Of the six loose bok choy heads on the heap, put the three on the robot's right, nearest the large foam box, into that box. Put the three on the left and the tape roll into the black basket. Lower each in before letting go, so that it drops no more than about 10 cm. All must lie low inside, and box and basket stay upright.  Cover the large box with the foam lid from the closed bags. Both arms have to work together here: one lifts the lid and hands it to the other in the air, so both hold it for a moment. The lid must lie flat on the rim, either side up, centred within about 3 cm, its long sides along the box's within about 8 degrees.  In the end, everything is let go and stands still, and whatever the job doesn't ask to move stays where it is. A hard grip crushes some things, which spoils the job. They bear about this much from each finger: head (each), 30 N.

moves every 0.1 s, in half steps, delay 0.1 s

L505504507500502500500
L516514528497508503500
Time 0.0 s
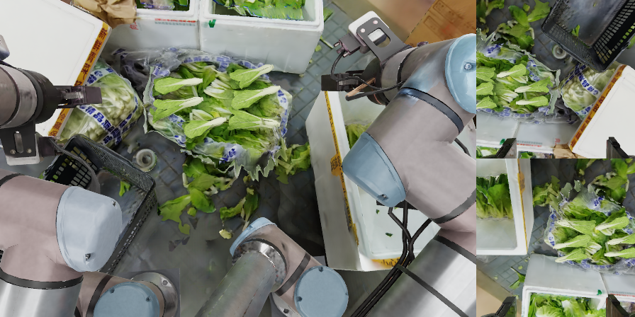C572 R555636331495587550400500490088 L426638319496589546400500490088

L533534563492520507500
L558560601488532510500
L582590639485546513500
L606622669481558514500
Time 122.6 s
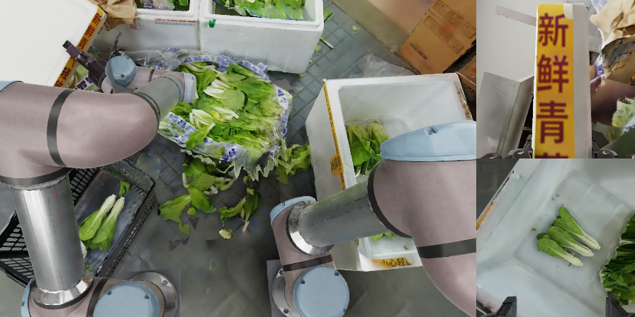C572 R671711296500600500436500577087 L379717405425505566520597516050

L529362471483508523490
L534356466482508525490
L542352458480508526490
L550340450477508530490
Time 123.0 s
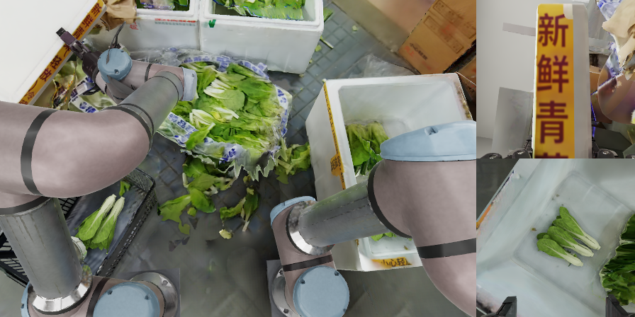C572 R671711296500600500436500577087 L383699401427502569510599508050

L540370458482508525490
L529408470488504518490
L516444481494504511490
L508470492497502505490
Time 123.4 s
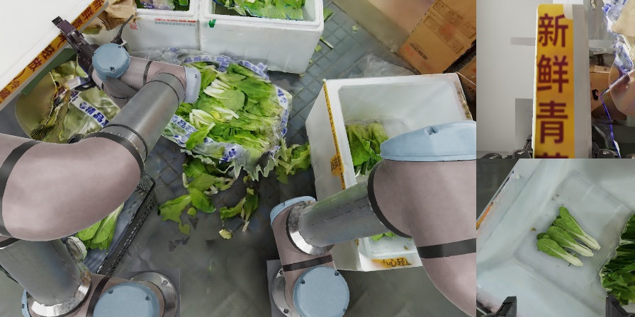C572 R671711296500600500436500577087 L388685396429501570501600500050

L503482495
L502490498
L500492500
L500496500
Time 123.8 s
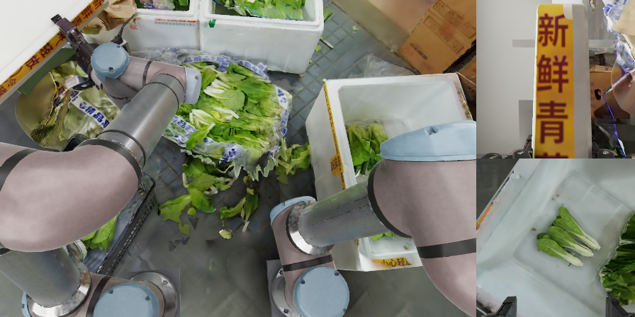C572 R671711296500600500436500577087 L389683396429500571500600499050

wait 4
L503502503
L514502511500506500490
L532502521500514500490
L556502535500526500490
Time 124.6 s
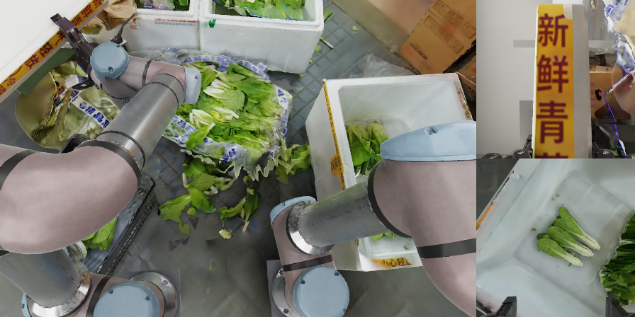C572 R671711296500600500436500577087 L389683396430500572500600500050

L582504547500538500490
L607504552500550500490
L635502556500560500490
L662502556500570500490
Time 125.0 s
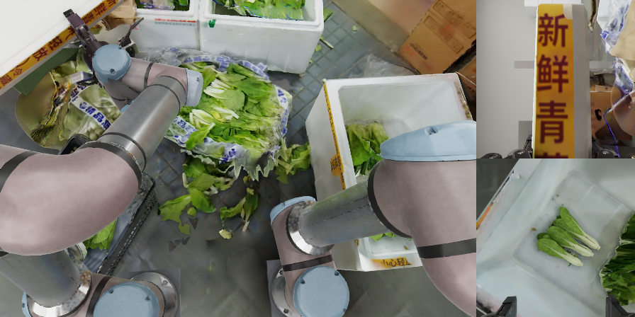C572 R671711296500600500436500577087 L399683402443500582500600500050

L685502551500576500490
L708502539500584500490
L728502523500588500490
L743500504500594500490
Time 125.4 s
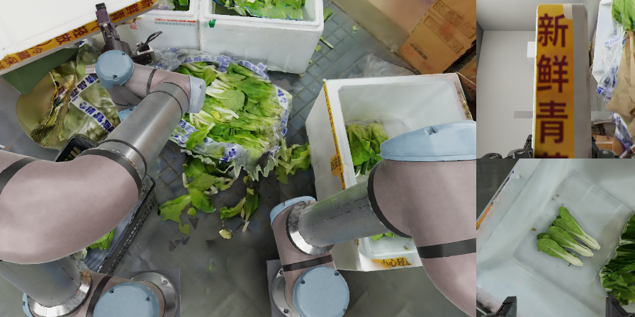C572 R671711296500600500436500577087 L422684408472500596500600500050

L752500479500596500490
L755502456500598500490
L755502431500598500490
L747502409500598500490
